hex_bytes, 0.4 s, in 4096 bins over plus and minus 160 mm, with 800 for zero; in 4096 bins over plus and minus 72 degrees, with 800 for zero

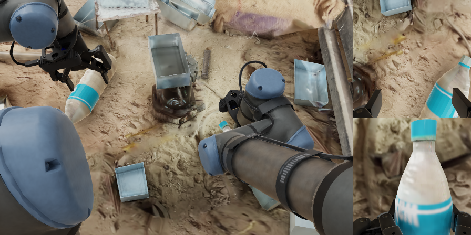R 211 853 456, 0 100 0, 89 -1 45, 61. L -194 698 560, 24 96 -12, -97 23 -11, 87. Camera 879, 3 83 56, 100 -4 0

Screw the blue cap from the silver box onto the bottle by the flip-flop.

7FE8037FA8008008000007F381180A8047FC7FD000
